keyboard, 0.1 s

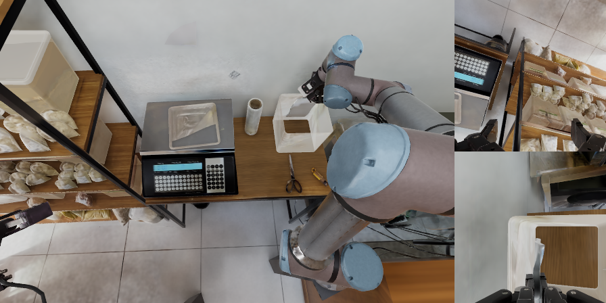R 341 765 615, 0 97 24, 2 24 -97, 9. L -410 482 85, -20 88 44, -92 -2 -38, 87. Camera 1018, 0 90 43, 100 0 0

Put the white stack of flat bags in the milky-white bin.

R> f17 s7 k2 x9
